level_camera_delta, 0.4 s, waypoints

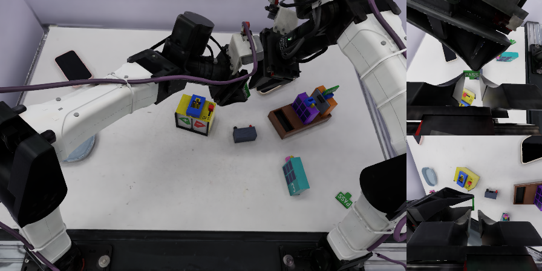R 137 471 366, -45 86 26, 89 42 16, 20. L 108 497 366, 89 43 17, 19 0 -98, 39. Camera 698, 3 90 44, 100 -3 0

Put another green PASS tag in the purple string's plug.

R486519510500500502499 L500500500500500500461
